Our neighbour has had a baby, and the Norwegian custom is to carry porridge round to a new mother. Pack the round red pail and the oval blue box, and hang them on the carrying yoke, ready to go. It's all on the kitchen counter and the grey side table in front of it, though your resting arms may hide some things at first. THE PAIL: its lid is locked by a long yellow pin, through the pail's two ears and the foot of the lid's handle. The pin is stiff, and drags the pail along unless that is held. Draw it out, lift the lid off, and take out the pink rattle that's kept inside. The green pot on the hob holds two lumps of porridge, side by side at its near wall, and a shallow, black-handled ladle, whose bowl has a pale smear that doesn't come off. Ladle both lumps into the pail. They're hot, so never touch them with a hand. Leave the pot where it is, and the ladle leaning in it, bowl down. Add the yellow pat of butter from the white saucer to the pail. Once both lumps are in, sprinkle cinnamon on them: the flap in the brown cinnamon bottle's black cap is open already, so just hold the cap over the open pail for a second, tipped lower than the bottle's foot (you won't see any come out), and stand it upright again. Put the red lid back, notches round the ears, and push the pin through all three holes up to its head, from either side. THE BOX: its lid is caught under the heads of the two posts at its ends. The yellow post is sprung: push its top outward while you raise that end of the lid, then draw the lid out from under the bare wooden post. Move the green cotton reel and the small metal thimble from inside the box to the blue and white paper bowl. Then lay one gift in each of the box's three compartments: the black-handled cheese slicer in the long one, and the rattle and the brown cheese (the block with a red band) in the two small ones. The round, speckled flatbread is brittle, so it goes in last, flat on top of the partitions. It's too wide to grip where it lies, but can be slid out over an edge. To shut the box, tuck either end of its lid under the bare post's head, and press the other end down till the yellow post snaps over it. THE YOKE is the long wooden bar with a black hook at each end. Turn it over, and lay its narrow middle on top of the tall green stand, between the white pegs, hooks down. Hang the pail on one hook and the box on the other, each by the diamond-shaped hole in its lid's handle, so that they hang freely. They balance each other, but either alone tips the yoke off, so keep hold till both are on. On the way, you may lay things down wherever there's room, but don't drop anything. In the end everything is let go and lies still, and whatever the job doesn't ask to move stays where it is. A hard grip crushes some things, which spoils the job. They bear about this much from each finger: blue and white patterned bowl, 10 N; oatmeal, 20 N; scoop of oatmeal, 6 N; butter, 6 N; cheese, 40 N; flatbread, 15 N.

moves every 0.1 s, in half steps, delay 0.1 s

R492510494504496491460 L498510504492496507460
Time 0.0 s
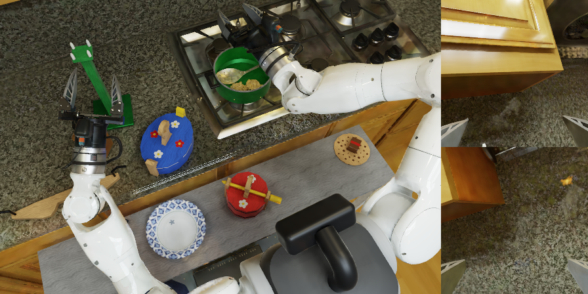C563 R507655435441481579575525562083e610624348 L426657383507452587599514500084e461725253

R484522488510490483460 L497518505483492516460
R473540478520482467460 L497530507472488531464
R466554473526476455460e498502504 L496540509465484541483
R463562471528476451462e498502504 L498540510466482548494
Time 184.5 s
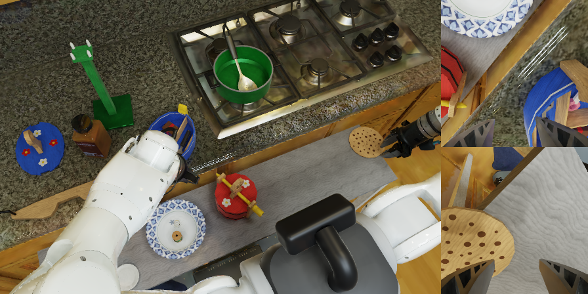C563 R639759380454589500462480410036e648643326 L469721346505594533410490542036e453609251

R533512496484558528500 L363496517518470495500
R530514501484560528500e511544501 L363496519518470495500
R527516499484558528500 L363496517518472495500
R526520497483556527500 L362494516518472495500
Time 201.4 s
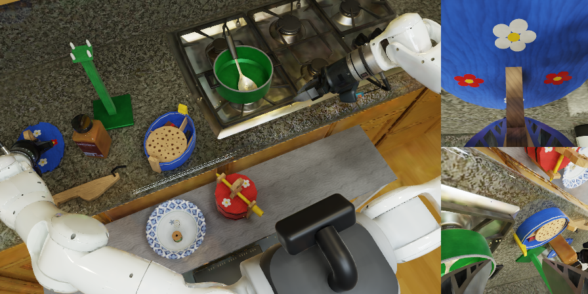C563 R553691389429570500459457419041e645631322 L352736378471568567408500460014e434657278

R512502503
hold
hold
hold
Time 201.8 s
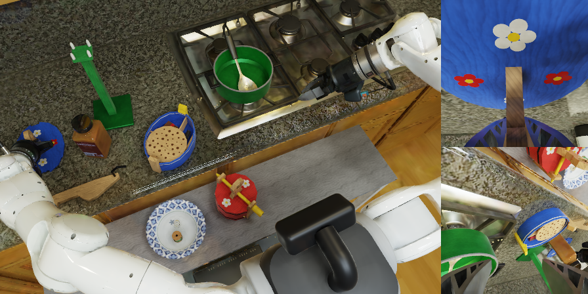C563 R555691390428570500459458419041e645629321 L352736378471568567408500460014e434656278

L501478498
L503458499
L505412494
L510380485
L519362478504502500490
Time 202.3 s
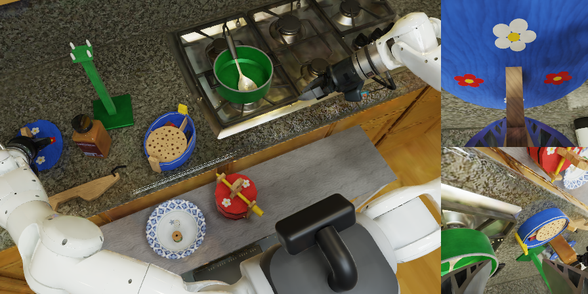C563 R555691390429570500459458419041e645629321 L353726376471569566408500460014e434649274

L530362470
L539366465504504502490
L546364469505506503490
L567380474506512501490
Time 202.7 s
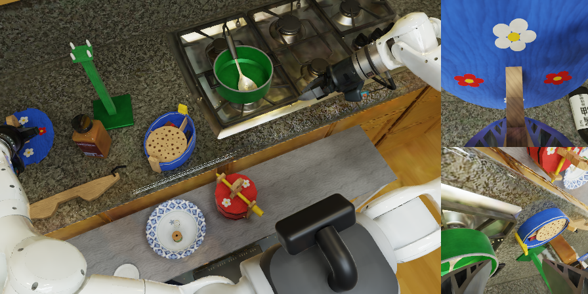C563 R555691390429570500459458419041e645629321 L360701370473569568407500463014e435633259

L587392479507516499490e528446422
L614424488509522500490e527460424
L625444493508524502490
L635474500509526500490
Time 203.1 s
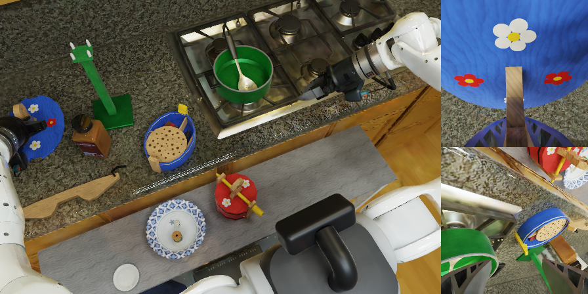C563 R555691390429570500459458419041e645629321 L379683366482565573403501475014e440624245

L636484507509528500490
L640494509509528500490
L639492511509528500490
L640492509509528500490
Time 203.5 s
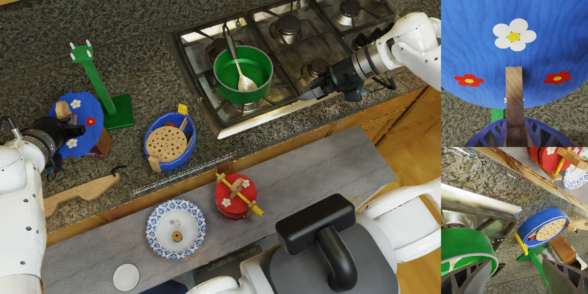C563 R555691390429570500459458419041e645629321 L407681368496561579400502494014e442625233

L638492508509528500490
L637496510511528501490
L636500512510528502490
L630518520508528502490e498494513
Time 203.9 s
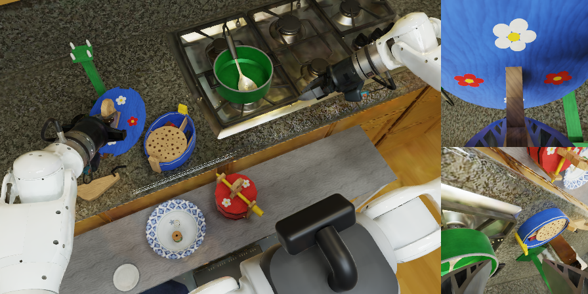C563 R555691390429570500459458419041e645629321 L438682370514556582401501516014e442626230

L626532529509528500490e493494534
L601570539504522500490
L581592549504520500490
L548598547503514499490
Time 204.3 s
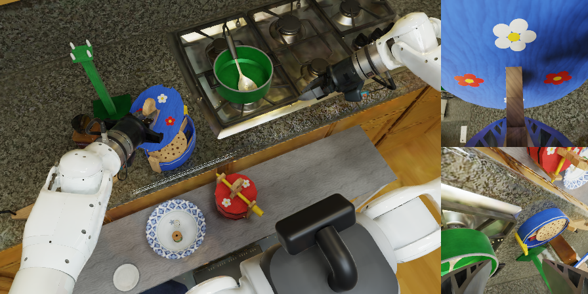C563 R555691390429570500459458419041e645629321 L457690377527551582405499531014e440626237

L523592544500508500490
L506566534
L502542523
L497516512
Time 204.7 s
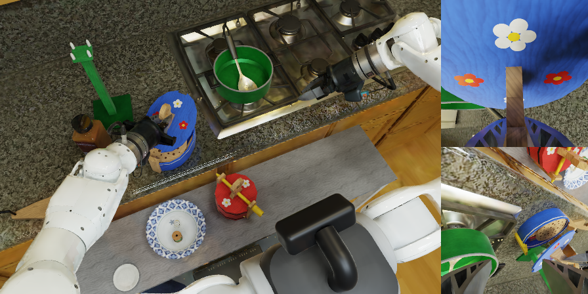C563 R555691390429570500459458419041e645629321 L462707384531551580407500537014e437629251

L497502505
L496494503
L496494503
L496494503
L496494503
L498494504
L499496502
hold
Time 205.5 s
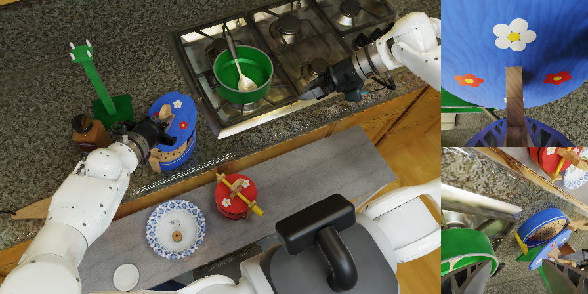C563 R555691390429570500459458419041e645629321 L462708385531551580407499536014e437629253

hold
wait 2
L498518499
L498534499
L497548492
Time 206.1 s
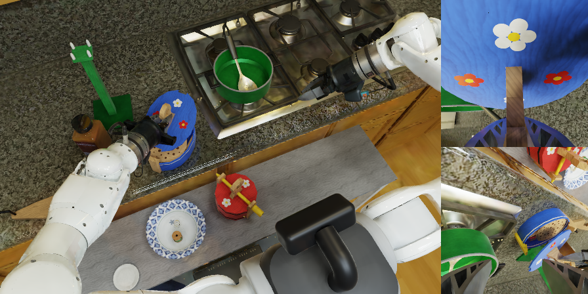C563 R555691390429570500459458419041e645629321 L462710385531550581407499537014e436630254

L494548488
L492534483496500498490
L490522480
L492510480
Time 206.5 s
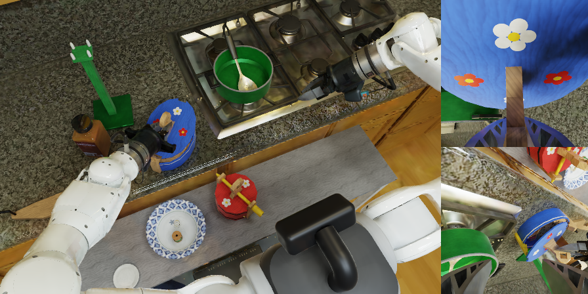C563 R555691390429570500459458419041e645629321 L461716383531551580407499536014e435632255

L494504480497502501490
L499504484
L497506488
L499510493493500501490
